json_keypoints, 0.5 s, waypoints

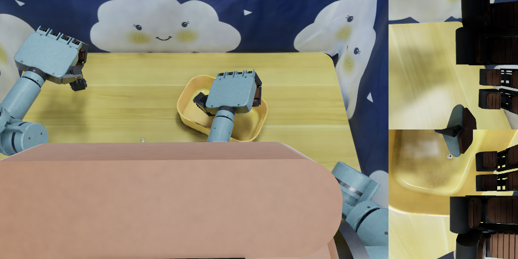R 471 -136 82, -6 -32 -95, -78 60 -15, 20, tips -72 -79 103, -72 -106 109, -50 -118 108, -14 -81 62, 5 -92 52. L 508 274 167, 2 15 -99, 100 9 4, 21, tips -72 82 101, -70 109 105, -48 122 106, -12 82 60, 8 91 52. Camera 8 -14 846, 44 -2 -90, -1 -100 1
{"right": {"points": [478.0, -97.7, 195.3, 486.6, -148.0, 84.9, 455.4, -124.2, 78.7], "thumb": [-71.9, -78.9, 102.6], "index": [-71.9, -106.4, 108.7], "middle": [-50.0, -118.4, 107.7], "ring": [-14.1, -81.5, 61.7], "little": [5.3, -91.8, 52.0]}, "left": {"points": [505.2, 255.2, 285.6, 528.0, 275.6, 167.8, 487.4, 271.8, 166.3], "thumb": [-72.1, 82.0, 100.6], "index": [-70.0, 109.4, 105.5], "middle": [-48.1, 122.3, 106.0], "ring": [-12.1, 81.8, 59.6], "little": [8.3, 91.3, 51.9]}}

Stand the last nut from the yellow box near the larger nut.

{"right": {"points": [477.5, -96.6, 144.7, 489.8, -148.5, 35.2, 456.9, -123.3, 27.7], "thumb": [-71.8, -78.8, 102.6], "index": [-71.9, -106.3, 108.6], "middle": [-49.9, -118.3, 107.7], "ring": [-14.1, -81.4, 61.6]}, "left": {"points": [505.2, 255.3, 285.5, 528.4, 275.7, 167.7, 487.2, 271.8, 166.2], "thumb": [-72.3, 82.3, 100.3], "index": [-69.8, 108.9, 105.1], "middle": [-48.1, 122.2, 106.0], "ring": [-12.1, 82.1, 60.2], "little": [8.3, 91.3, 52.1]}}
